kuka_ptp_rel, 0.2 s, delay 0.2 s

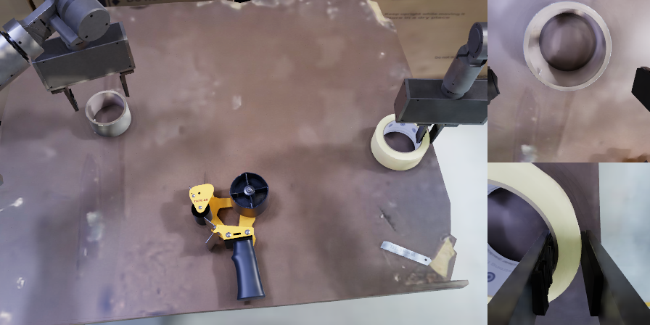R joints 140 -75 -86 -62 -1 114 3, 574 -366 49, 0 0 -100, 0 -100 0, 17. L joints 24 77 -33 -53 -51 102 -67, 617 285 105, -1 -1 -100, 34 -94 0, 95. Camera 2 -13 1038, 45 1 -89, 2 -100 0

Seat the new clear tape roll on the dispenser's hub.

R: GRIP(0.0)
L: PTP_REL {A1 -0.03, A2 0.01, A3 -0.02, A4 -0.07, A5 -0.01, A6 0.06, A7 -0.05}
L: GRIP(96.0)
